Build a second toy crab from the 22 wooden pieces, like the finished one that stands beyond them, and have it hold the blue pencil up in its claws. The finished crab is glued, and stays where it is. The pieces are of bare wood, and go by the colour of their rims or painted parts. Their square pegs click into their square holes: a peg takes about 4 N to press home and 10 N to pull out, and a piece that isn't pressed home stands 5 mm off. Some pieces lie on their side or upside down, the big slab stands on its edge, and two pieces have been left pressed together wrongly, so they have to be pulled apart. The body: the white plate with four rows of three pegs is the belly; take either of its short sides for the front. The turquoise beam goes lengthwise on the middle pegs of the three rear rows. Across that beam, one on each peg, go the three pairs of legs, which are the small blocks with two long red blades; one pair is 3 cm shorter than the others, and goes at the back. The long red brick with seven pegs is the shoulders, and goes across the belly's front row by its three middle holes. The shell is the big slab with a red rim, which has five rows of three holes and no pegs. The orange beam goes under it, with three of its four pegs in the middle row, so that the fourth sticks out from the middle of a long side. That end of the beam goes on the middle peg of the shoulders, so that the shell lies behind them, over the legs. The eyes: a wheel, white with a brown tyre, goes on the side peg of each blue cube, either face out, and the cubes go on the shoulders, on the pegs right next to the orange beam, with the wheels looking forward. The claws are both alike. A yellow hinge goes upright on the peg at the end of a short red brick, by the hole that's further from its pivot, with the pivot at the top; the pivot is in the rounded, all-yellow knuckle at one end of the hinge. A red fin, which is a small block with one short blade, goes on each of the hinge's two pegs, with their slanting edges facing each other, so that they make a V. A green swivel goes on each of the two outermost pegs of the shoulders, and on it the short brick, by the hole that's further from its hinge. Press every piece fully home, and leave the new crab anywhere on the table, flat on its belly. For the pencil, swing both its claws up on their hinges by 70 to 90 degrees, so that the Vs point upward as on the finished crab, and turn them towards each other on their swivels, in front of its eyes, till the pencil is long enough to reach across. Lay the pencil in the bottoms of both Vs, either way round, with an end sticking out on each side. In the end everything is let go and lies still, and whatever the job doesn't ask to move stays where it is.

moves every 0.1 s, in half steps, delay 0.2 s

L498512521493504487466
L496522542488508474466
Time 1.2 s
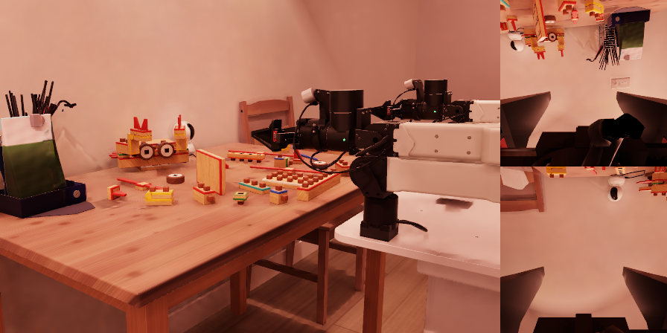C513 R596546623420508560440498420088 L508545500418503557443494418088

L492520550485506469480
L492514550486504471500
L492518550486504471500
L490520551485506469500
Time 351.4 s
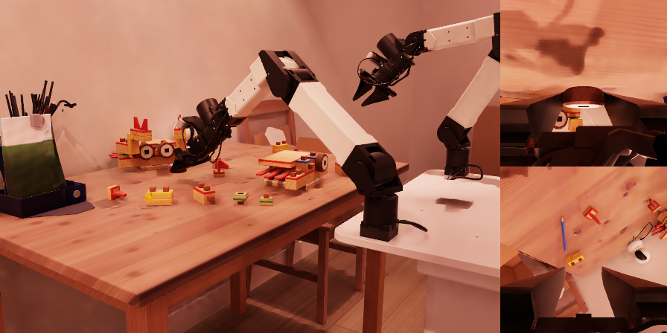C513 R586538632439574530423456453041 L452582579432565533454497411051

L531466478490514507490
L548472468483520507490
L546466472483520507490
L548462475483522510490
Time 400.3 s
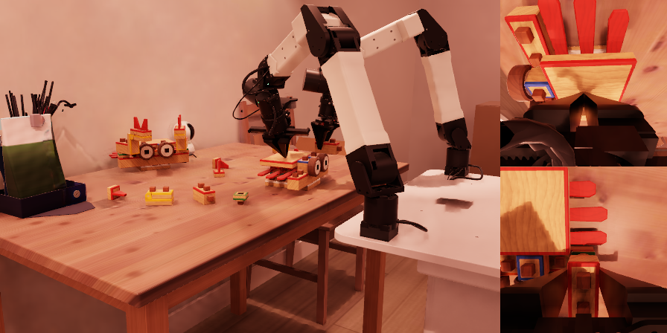C513 R549565595480598509546501589031 L524571570527586543413502549000

R500514500 L497526490491500504500
R498516501 L497524490491500504500
R501518502 L497524490491500504500
R506520501499500496490 L497526490491500504500
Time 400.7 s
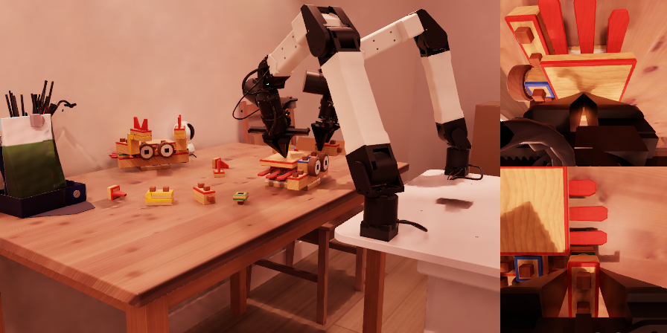C513 R549566595480598509546501589031 L524571570527586543413502549000

R503514500 L497526490491500504500
R504512502 L497526490492500503500
R504510502 L497526490492500503500
R504510502 L497526490491500504500
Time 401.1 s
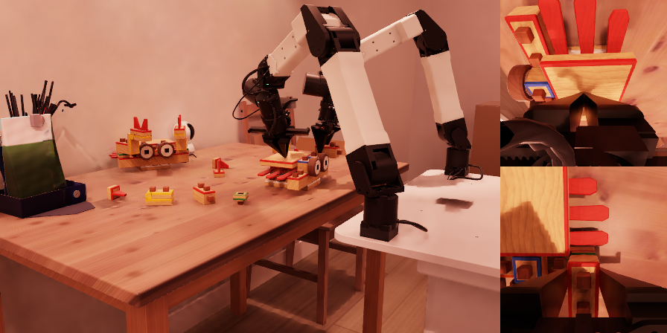C513 R549568595480598508545501589031 L524571570527586543413502549000

R504510502 L499524488491500504500
R504510502 L499526488491500504500
R503508500 L497526490491500504500
R503508500 L497524490491500504500
R503506500 L497524490491500504500
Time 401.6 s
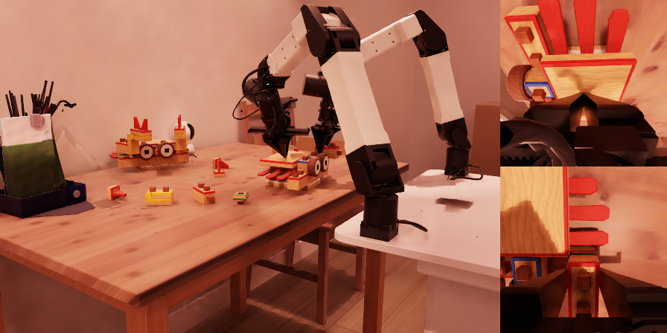C513 R549568595481598508545501589031 L524571570527586543413502549000

R503504500 L497526490491500504500
L497526490491500504500
L497524490491500504500
L497524490491500504500
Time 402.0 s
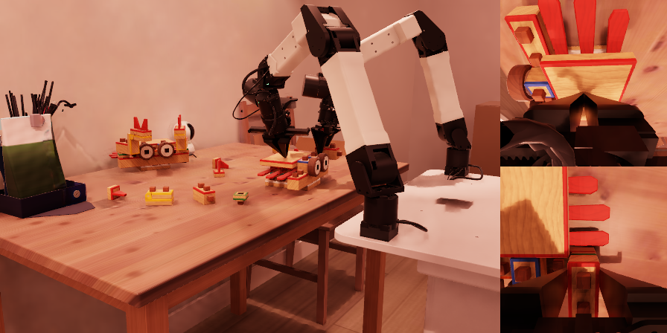C513 R549569595481598508545501589031 L524571570527586543413502549000

L497526490491500504500
L497526490491500504500
R503504500 L498516494495500504500
R503510500 L497506500499500506500
R503508500 L498498504501500504500
R501508502 L499490508502500503500
R498502501501500502490 L499492506
R496496501 L498496504
R497496500501500502516 L498496504
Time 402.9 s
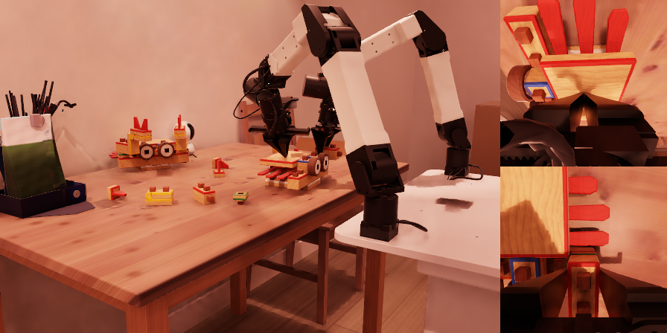C513 R550569595481598508546502589031 L524571571526586543413501550000

R497498500501500502516 L499494506
R497496500501500502511 L499494506
R490492497 L499494506
R490492497 L501494504
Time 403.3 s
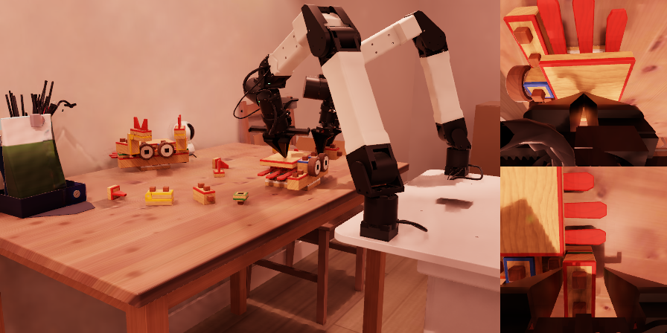C513 R551570596482598509546500589045 L524571571525587543413501550000

R490490497 L500496503
R490492497 L501498502
R490492497 L498472494504500502500
R493494497 L494446485505498504500
L485442462507492507500
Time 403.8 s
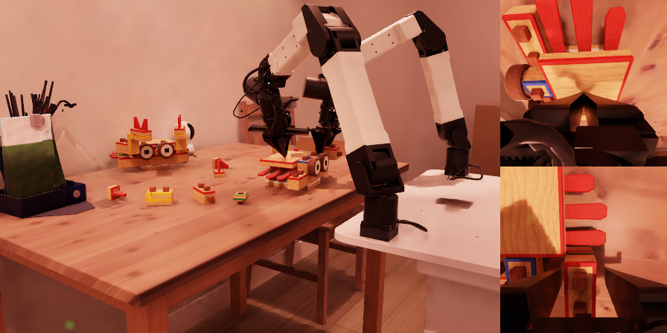C513 R550569595481598509546500589046 L524570571525586543413500550000

L476454446510488510500
L471466442509486513500
R503480498 L469466446510486517500
R506460495 L469466443510484517500
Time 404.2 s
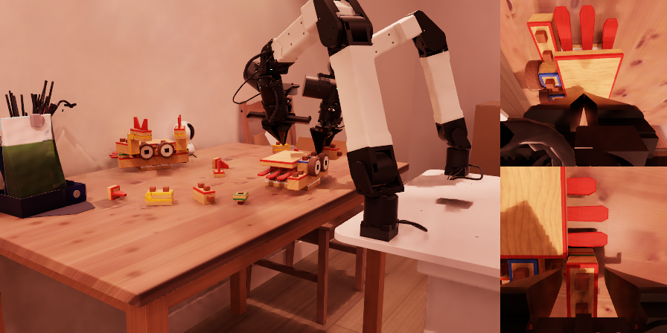C513 R549569595481598509546501589046 L521561563519585549411494545000

R511452495 L469466443510484517500
R502454482503498500500 L466464443510484517500
R491454467505496504500 L468464442508486519500
R482454461507494507500 L468464442508486519500
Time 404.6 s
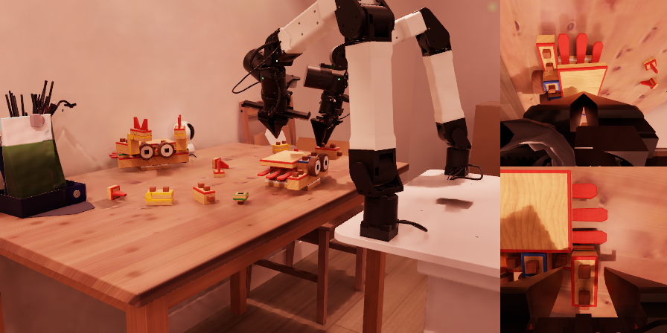C513 R549561594479597509545501589046 L516554552506583556408483535000

R474470457510494510500 L468464442507486520500
R465486451509494513500 L467464440507484520500
R459496446511494515500 L469466441507484520500
R454500447510494517508 L469464441504486519500
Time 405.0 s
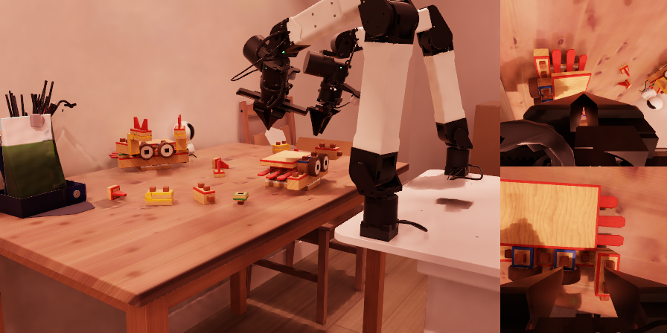C513 R544553584471595512539500592046 L510546540490579561408470523000

R451502446510494517508 L468462439502486520500
R451504446510494517505 L471466439502484520500
R451508446508494519500 L471468437501484519500
R450510445508494519500 L470466435501484519500
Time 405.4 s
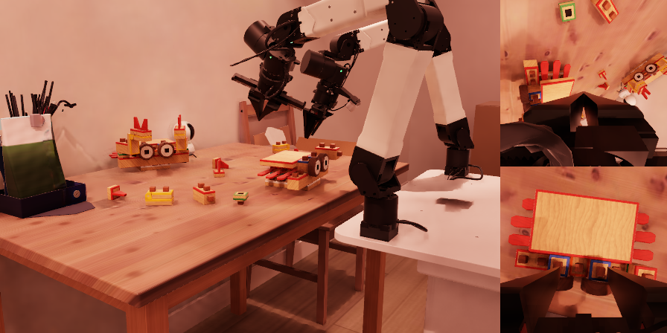C513 R537553573462591515533498594053 L505540530476575562410460514000

R451510446506494518500 L471466437501484519500
R451514446506494518500 L475466439501486519500
R449516446507496520500 L474466440500484520500
R451518446507496520500 L475468442498486518500
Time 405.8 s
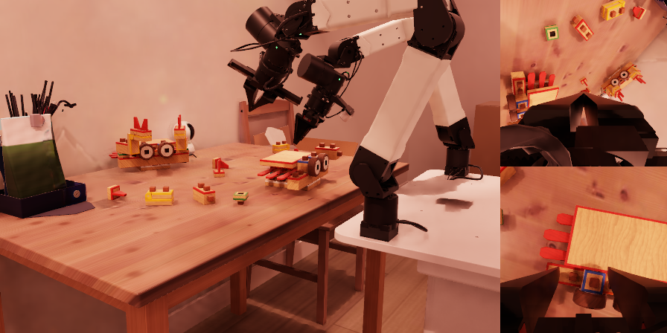C513 R527555560450585517527498596054 L499533516459570559415448502000

R451520446504496519500 L477472448499486516500
R450522448504496519500 L482474454499488513500
R452524448504496519500 L483476460499490513500
R454528447504496519500 L491484477500496510500
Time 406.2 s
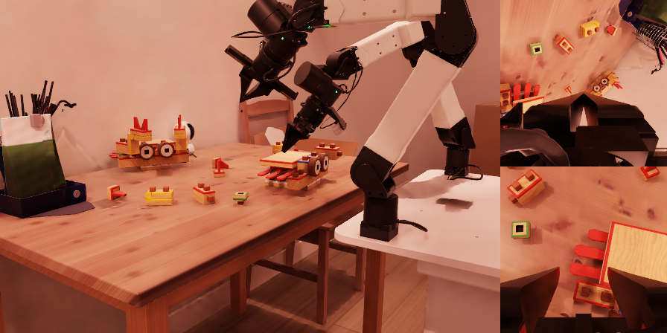C513 R519558549440578517524497597054 L494527506447565555420440494000

R451528446502496520500 L499492491
R452530451501496519500 L502494499
R456532453502496516500 L500494500
R461532459502496516500 L500496500
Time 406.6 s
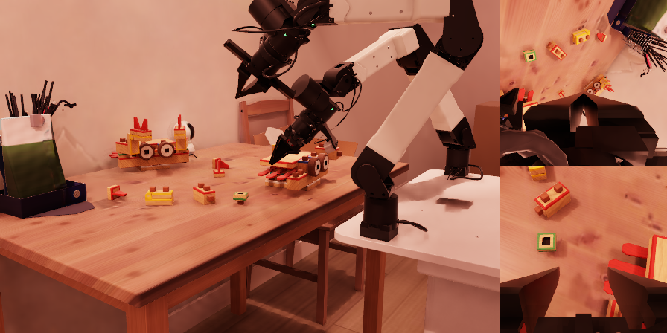C513 R512563540432571516521499598054 L493526503444563553422437493000

R468530466502498513500 L500496500
R473524473501498512500
R482514486501500509500
R484514492502500506500
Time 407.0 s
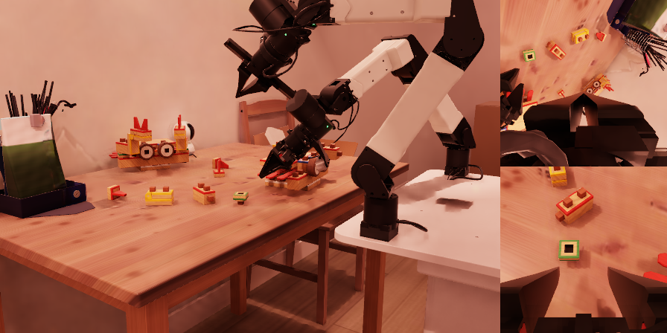C513 R506569532426566514518500598054 L493525503444563554423437493000

R484516495
R484520495501500504500
R488520497
R488516497
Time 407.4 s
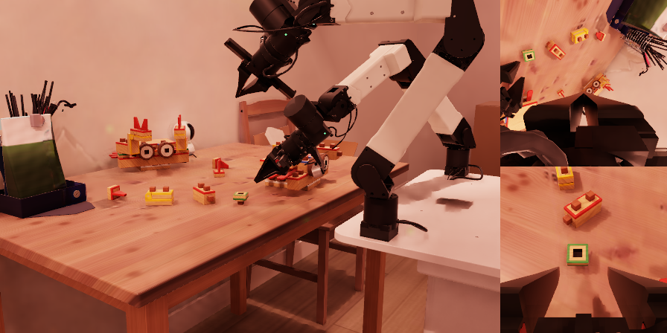C513 R504572529424563513517500599054 L493525503444563554423437493000

R488516497
R488518497501502504500
R490516497
R493512497
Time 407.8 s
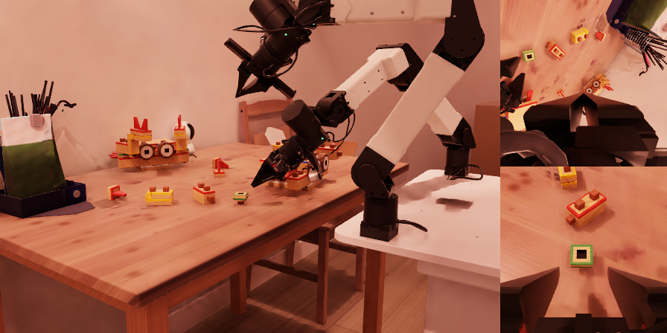C513 R502574528423562513517501599054 L493525503444563554423437493000

R496506501
R497506502
R497506502
R497506502
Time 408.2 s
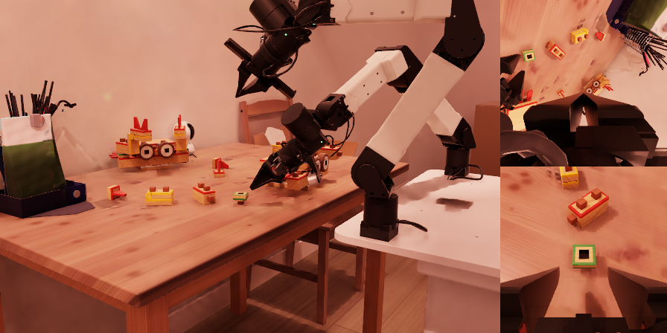C513 R501574528422562513517501599054 L493525503444563554423437493000

R497506502
hold
hold
hold
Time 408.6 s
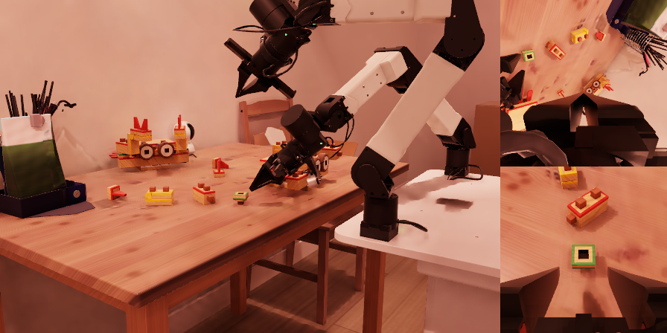C513 R501575528422561513517501598054 L493525503444563554423437493000

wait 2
R484518505
R466538507
R464540509
R470530507
R480514500
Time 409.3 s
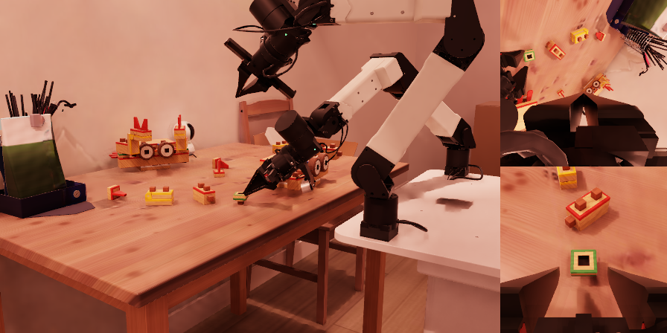C513 R497579529422561514518500598054 L493525503444563554423437493000

R490512500
R497508500
R499506498
R500504500500498497465
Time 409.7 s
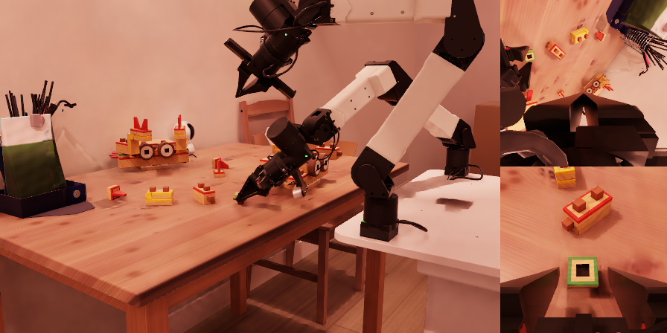C513 R493582530422561514518500598054 L493525503444563554423437493000

R502504499500498497465
R503506500500498497479
R503506500500498497489
R503504500499500498489
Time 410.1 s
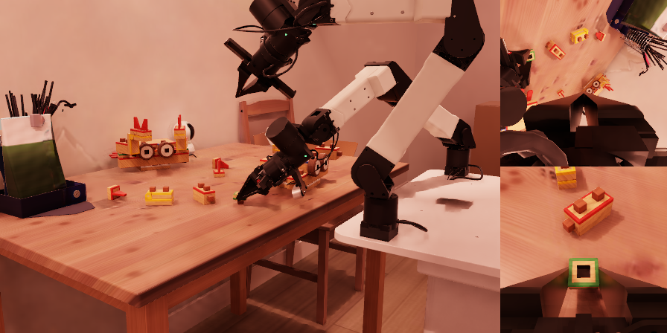C513 R493582530422561514517500598031 L493525503444563554423437493000

R501504502499500498489
R502474503
R504444505
R502444503
R499436506484504502490
R502440513470506499490
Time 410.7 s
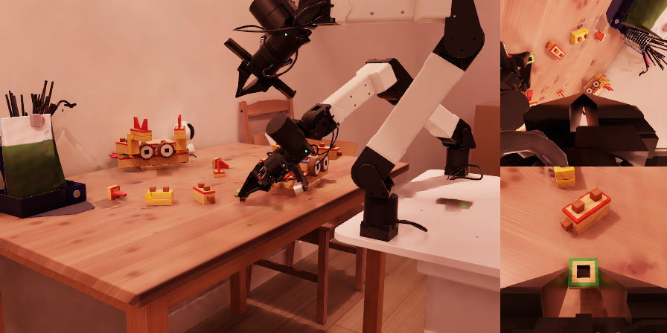C513 R493577530423562513517500599031 L493525503444563554423437493000

R504444522460508499490
R501450522457510499490
R503458518456510497490
R505460516455510496490
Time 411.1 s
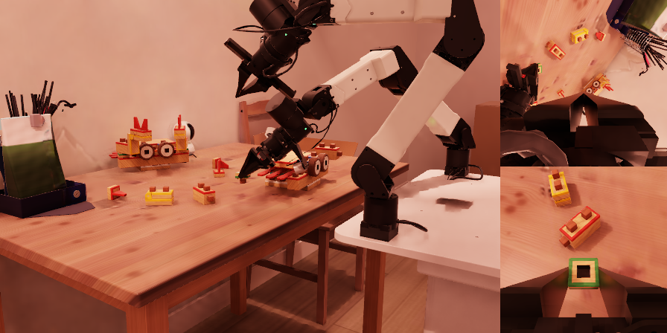C513 R494570535424565506521516596031 L493525503444563554423437493000

R505460516455510496490
R503462518455510496490
R503464515454510494490
R502462516454510494490
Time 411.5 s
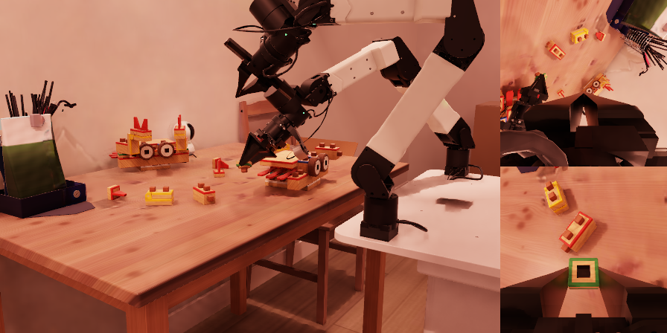C513 R495565541427568492530542586031 L493525503444563554423437493000

R503462515454508494490 L502506520511496487530
R505462516454508494490 L505514538521492478530
R503464515455508493490 L508516549528488470520
R502464516455508493490 L508514551529486469500
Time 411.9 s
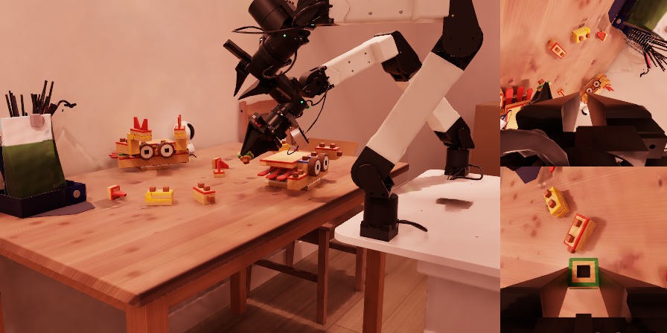C513 R496561546430568478538561569031 L494527506447563556419442489026

R503464515455508493490 L508516551528486467500
R503464515455508493490 L506516550527486466500
R503464515454508491490 L506516550526486464500
R503466515454506491490 L508516551526486464500
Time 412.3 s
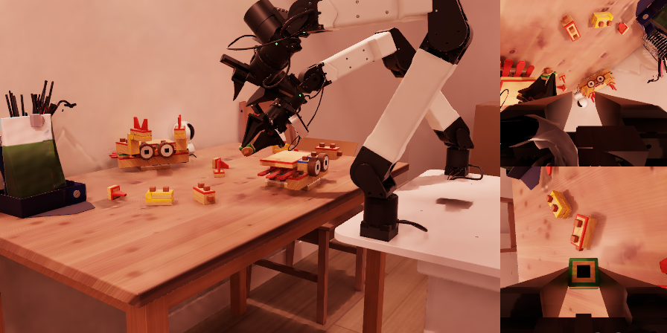C513 R497559551433566466545573552031 L495530515454563562412460476029

R505468516455506488490 L508514551523486464500
R505468516455504488490 L508514551523486464500
R505468516456504487490 L506514550522486462500
R505468516456504487490 L505512551520486463500
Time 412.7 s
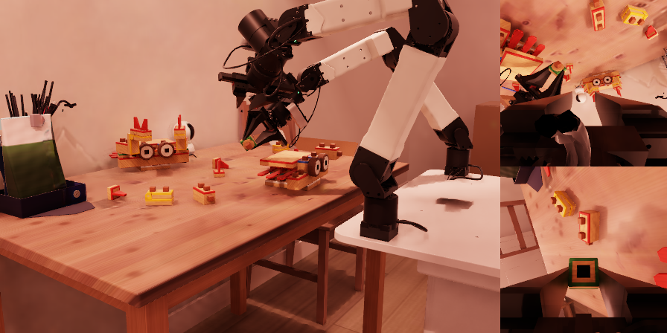C513 R498557556436559451555580526031 L498535526465564568408489463029

R506470518456502487490 L506512553519486462500
R506474518456502487490 L506510553516486461500
R506476518457500484490 L506512550515488459500
R507480517457498482490 L506514550515488459500
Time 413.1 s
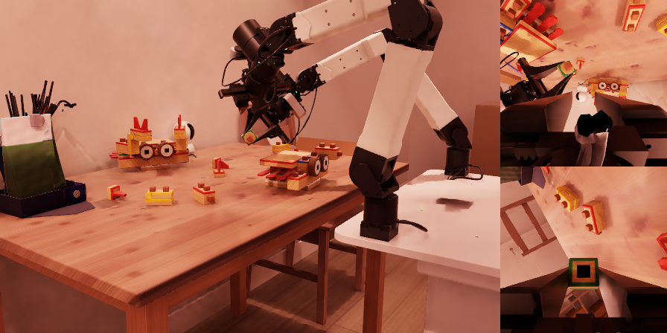C513 R499555560439552441561579505031 L499537535473563573411513456029

R507484520457498482490 L506514550513488461500
R505484521458498483490 L506512553511488460500
R505486521460496482490 L506512553511488460500
R507490520460494479490 L506514550508486460500
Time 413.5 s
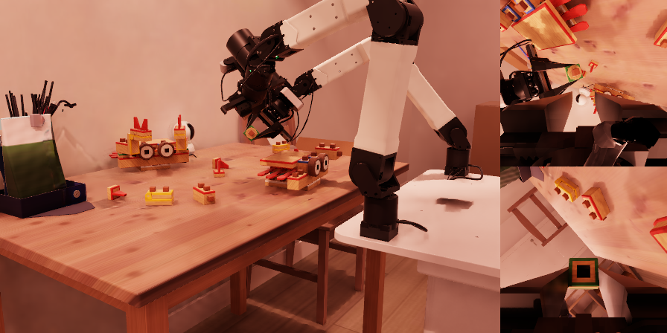C513 R500554566444540428571569483031 L501541545486563577423542452029

R508492519462492481490 L504514546506488461500
R507490517467492485490 L505510541505490466500
R504490512473494487490 L503508532503492473500
R503492508480494490490 L502508526502494482500
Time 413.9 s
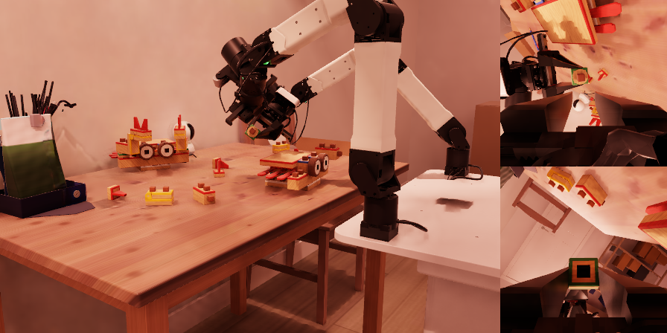C513 R502555569449530419578555472031 L503543553495562578437559449029

R504494505483494493490 L501510522501496487500
R504498505485494493490 L501510519501496492500
R502498506488496494490 L498506518501496494500
R502498506489496495490 L497506517500498493500
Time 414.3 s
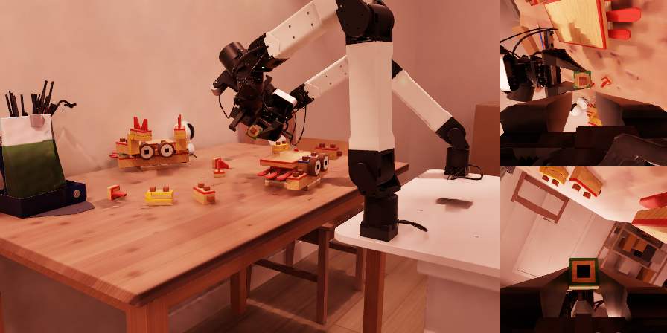C513 R502556572454523414583545467031 L504545558500561579447567448029

R502496506489496495490 L499510516500498493500
R502496506490496497490 L501510514500498493500
R501494502494496499490 L500506510
R502492499 L496502505
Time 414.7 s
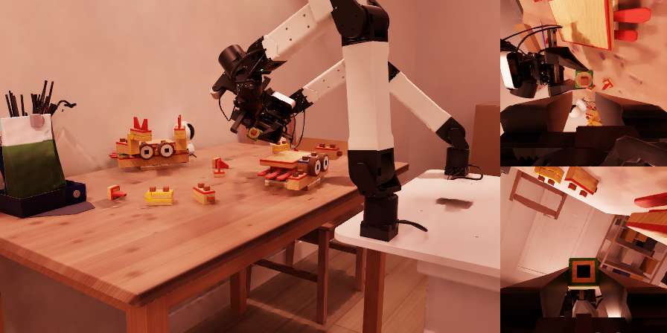C513 R503558573455520413585540466031 L504546561502561579451570448029

R502492496 L497500502
R502492496 L497502502
R500492497 L497502502
R500492497 L497504502
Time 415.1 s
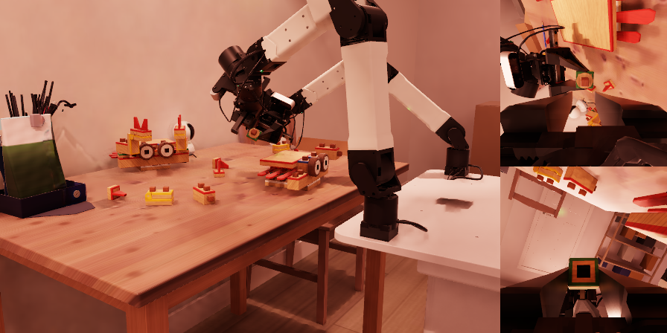C513 R503558573456519412585540466031 L504546561502561579452570448029

R500494497
hold
hold
hold
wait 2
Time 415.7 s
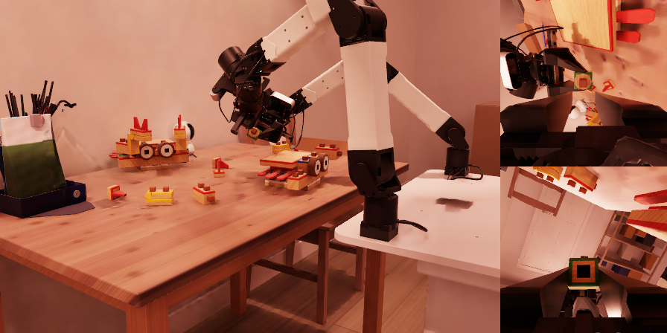C513 R503557573457518412585540466031 L504546562502561579452570448029

L502510513
L503518525
L503518528
L500512520
